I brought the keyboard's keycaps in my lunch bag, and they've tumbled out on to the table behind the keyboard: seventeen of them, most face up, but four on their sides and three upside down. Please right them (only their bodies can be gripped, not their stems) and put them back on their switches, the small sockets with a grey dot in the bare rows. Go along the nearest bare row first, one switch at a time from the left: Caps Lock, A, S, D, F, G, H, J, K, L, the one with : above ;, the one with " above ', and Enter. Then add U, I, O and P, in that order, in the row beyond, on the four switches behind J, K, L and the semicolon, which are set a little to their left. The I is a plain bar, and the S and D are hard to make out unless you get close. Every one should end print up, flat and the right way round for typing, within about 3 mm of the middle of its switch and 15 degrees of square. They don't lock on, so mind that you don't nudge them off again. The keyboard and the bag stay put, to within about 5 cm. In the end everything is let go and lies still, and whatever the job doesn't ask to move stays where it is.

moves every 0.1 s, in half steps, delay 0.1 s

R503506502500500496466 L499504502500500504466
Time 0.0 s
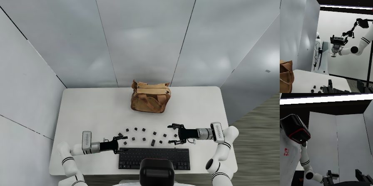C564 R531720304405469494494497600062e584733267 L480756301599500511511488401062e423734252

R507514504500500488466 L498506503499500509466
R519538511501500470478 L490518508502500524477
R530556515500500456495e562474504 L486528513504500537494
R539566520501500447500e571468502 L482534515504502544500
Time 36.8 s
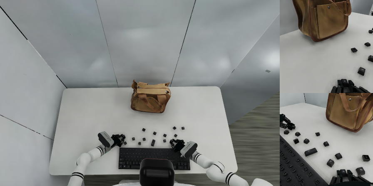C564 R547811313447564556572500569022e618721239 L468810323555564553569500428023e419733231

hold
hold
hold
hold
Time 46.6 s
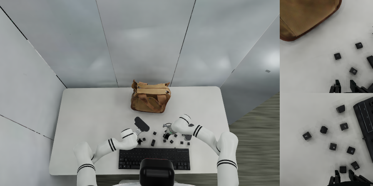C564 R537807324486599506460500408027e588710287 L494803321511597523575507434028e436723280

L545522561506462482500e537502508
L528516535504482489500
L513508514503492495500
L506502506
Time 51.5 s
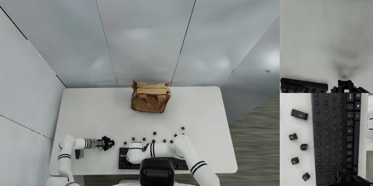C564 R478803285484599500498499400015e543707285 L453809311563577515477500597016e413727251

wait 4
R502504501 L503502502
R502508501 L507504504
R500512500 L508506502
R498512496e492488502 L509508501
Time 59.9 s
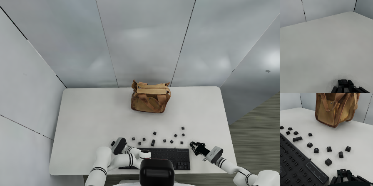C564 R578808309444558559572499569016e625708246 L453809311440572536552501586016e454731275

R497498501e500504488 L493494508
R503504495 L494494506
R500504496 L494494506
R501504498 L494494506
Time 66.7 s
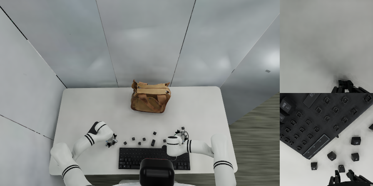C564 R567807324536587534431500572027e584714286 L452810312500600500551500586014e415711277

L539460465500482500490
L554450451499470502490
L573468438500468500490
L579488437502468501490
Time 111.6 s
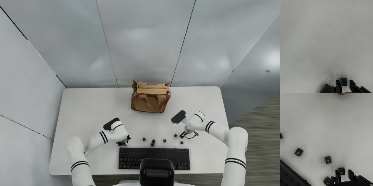C564 R567808323500600500576500566025e597697289 L471808312500600500584500554025e428714284

L504512498
L504512498
L502512497
L503508499
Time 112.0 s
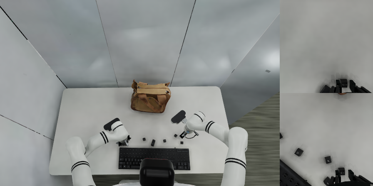C564 R567808323500600500576500566025e597697289 L472810312500600500584500554025e428714284

L502506497500500500480
L501504498500500500480
L502502497500500500489
L503502499500500500493
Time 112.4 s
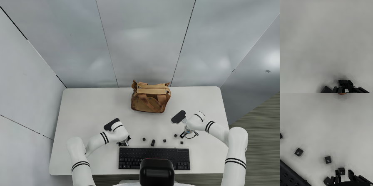C564 R567808323500600500576500566025e597697289 L472810312500600500584500555014e428715284

L503502499500502500493
L501502498500500500493
hold
L511488493500494500490
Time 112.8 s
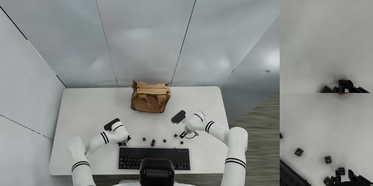C564 R567808323500600500576500566025e597697289 L472810312500600500584500554014e429715284

L521476487500488500490
L555454470500470500490
L580438454500452500490
L601456443501448498490
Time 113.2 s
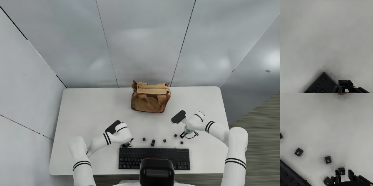C564 R567808323500600500576500566025e597697289 L479804307499600500572500570014e432715285

L602480441500446500490
L607494435498444499490
L608498438500444500490
L601508438500446500490
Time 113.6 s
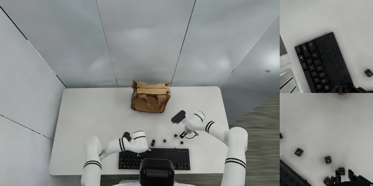C564 R567808323500600500576500566025e597697289 L499800295499600500535500594014e448721285

L598516439501448498490e589508487
L566518458500466500490e558492499
L538514478500486500490
L513506494500494500490
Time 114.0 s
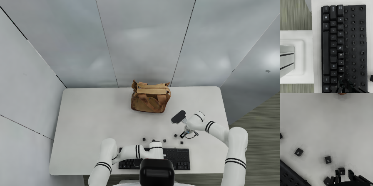C564 R567808323500600500576500566025e597697289 L515803285500600500504500600014e463723283

L506500497
hold
hold
R500504500 L502504501
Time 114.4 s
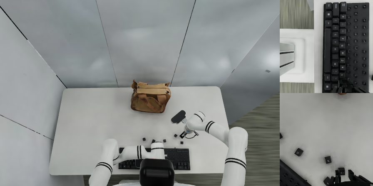C564 R567808323500600500576500566025e597697289 L516803285500600500503500600014e464723282

R501508498 L504508500
R501512498 L504510498
R502514497 L501512498e501478519
R502514497 L498510499e499472525
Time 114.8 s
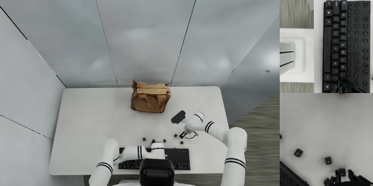C564 R567809323500600500576500565025e596698289 L517805284500600499502501600014e465723283

R501510498 L496506507
R503506499500498500481 L498504503502500501505
R503502499500498500481
R503502499500500500489
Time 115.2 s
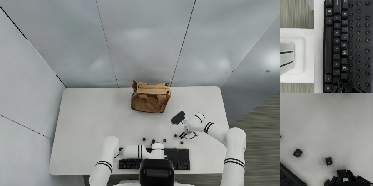C564 R567811323500600500575500566016e596699289 L517806284500600500503500600014e465720285

R503500499500500500493
R503500499500500500493
R503500499500500500493
hold
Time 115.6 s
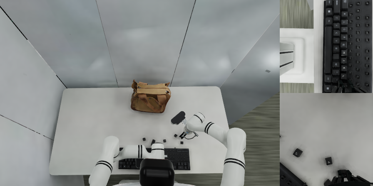C564 R567811323499600500575500566014e596699289 L517806284500600500503500600014e465720285

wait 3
R494488494500510500490 L500500500500500500514
R485476489500520500490 L500500500500500500505
R467458474501550498490 L500488500
R449446461501578498490 L500476500e500470523
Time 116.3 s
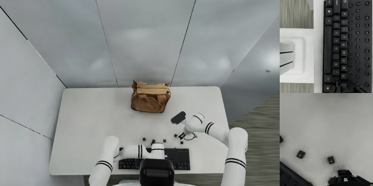C564 R564808320499600500584501554014e597697289 L517806284500600500503500600021e464719286

R438464452500588500490 L488456509500486500500e487458534
R436486451501592498490e483520502 L474442524501476498500
R428498444500592500490e475538499 L442460547500444500507
R427502439499594502490 L413486565500416500507
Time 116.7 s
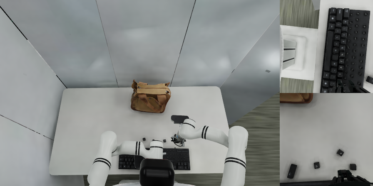C564 R552802310500600501599500488014e595696290 L514797287501600500487500599020e460714290

R429500440500594500490 L394500575501404503505
R426500440500592500490 L394500575500400500500
R423500441499592502490 L398502572500404500500
R426500440499594502490 L401506570500410500500
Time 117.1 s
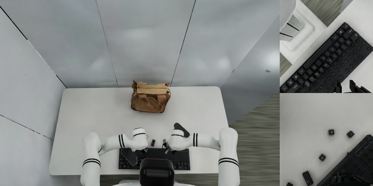C564 R538802298500600500565500424014e587704290 L494797301501600500427501568025e444716289

R429502440500588500490 L433506547500438500500
R430506441500584500490e441560475 L460506525500466500500
R450504459499556502490e459546479 L485502510500486500500
R471506471497528501490 L493500505
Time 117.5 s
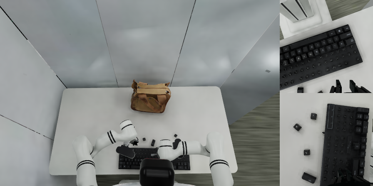C564 R525803287500600500507500400014e577714288 L483798309500600500407500536025e436716286

R491502492500512500490
R493500496
hold
hold
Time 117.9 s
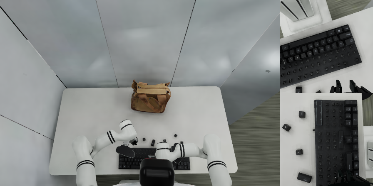C564 R522803284500600500499500400014e575716286 L482798309500600500406500534025e436716286

hold
R499504502
R499508502
R498512499
R499514497
R498510496
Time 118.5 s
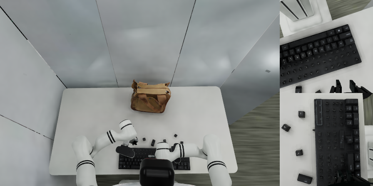C564 R522805285500600500498500400014e575717286 L482798309500600500406500534025e435716286

R498508496
R498506496500500500505e497492505
Re498490508
hold
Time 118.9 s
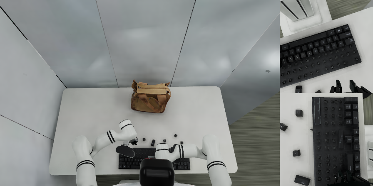C564 R522807284500600500498500400014e574717286 L482798309500600500406500534025e435716286

hold
hold
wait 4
R500498500500500500514
R500498500500500500505
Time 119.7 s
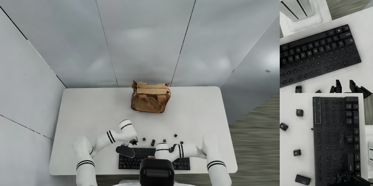C564 R522807284500600500498500400015e574716286 L482798309500600500406500534025e435716286

R500488500
R500476500
R508456510500486500500 L511498502
R518442517500474500500 L520496502
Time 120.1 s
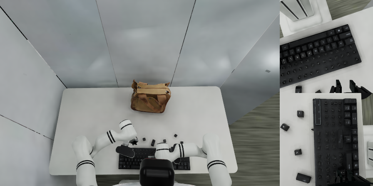C564 R522803284500600500500500400019e575714287 L482798310500600500406500534025e436716286

R541460540500442500507 L556496503501502498500
R561484554500412500507 L587494502504502498500
R573496566503404499505 L610504502505502496500
R573498566503402499500 L612516503
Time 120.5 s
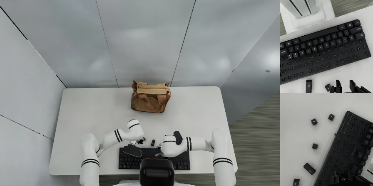C564 R531797292500600499550499413025e583705291 L494797311500600502406500533025e446716288

R575498567502402501500 L607540503504504498500
R574498564500402500500 L606556502504504498500
R571502560501408498500 L572548496
R566506557500410500500 L546528492
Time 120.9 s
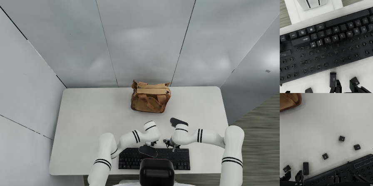C564 R545797305500600500596500473025e593697291 L513805313501600504406500534025e464716288

R545506538500442500500 L518512497e515484506
R526504520500472500500 L511504497e502480513
R507504504499486502500e509508493
R506502501e506510494
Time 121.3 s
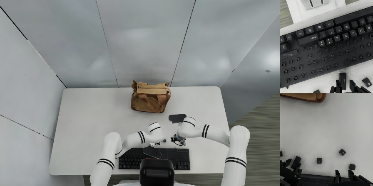C564 R553797312500600500599500511025e596694291 L517808312502600504406500535025e469714288

hold
hold
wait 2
L501504498
L503508499503500499500
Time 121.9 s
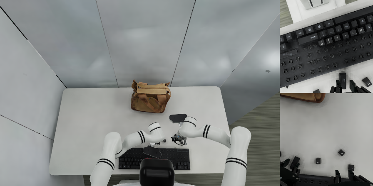C564 R554798312500600500599500511025e597695290 L517808312502600504406500535025e469714288

L503512499
L503512495
L502510497e506488506
L502508497e505486507
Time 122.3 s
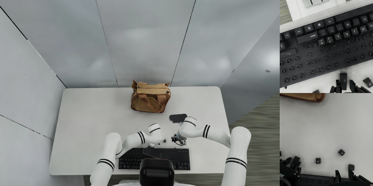C564 R554798312500600500599500511025e597695290 L518810312502600505406500535025e469714288

L501502503500500500480
L499502502500500500480
L500500500500500500489
L501500498500500500492
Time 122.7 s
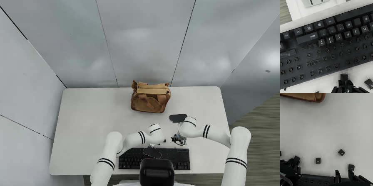C564 R553798312500600500599500512025e597695290 L518811312502600505406500534015e469713289

L501500498500500500492
L500500500500502500492
L499488497
L499476497
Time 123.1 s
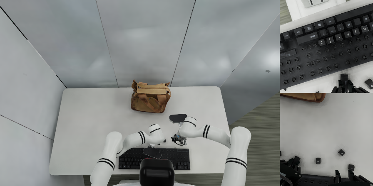C564 R553798312500600500599500512025e597695290 L518810312502600505406500535015e469713289

L507462483499524502490
L516452468499546502490
L526468448498568499490
L525488438499582502490e508478510
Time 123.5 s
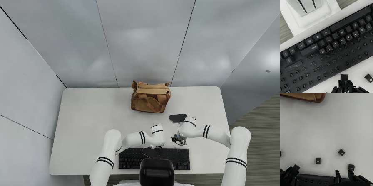C564 R553798312500600500599500512025e597695290 L521803306503600504418500557015e468710291

R492498502 L529498431499586502490e519478507
R485496503 L533498431501588498490
R460496509 L532502433501584498490
R440500511 L531506430498580499490
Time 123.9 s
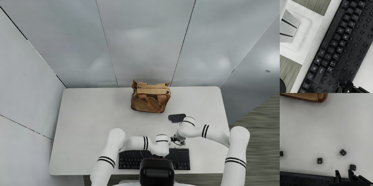C564 R551797312500600500599500512025e595696291 L526802293504600502468499595015e471707292

R427530510 L523506453498554499490
R428558509 L514506471498528499490
R448554502 L506504490501512498490e511482504
R464536498 L503502495e509478508
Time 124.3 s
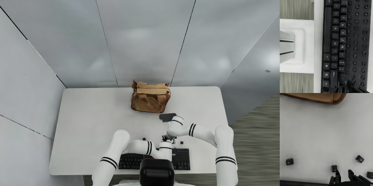C564 R539804315500600500599500511025e583701293 L530803285505600500501500600015e475706291

R487518502
R495506501
hold
hold
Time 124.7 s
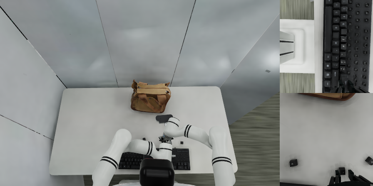C564 R536808315500600500599500512025e579704293 L530803284506600500502500600015e476704291

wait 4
R501504498 L500504500
R501510498 L502508501
R502514497 L501512498
R502514497 L501514494
R499512497 L500512493e512490500
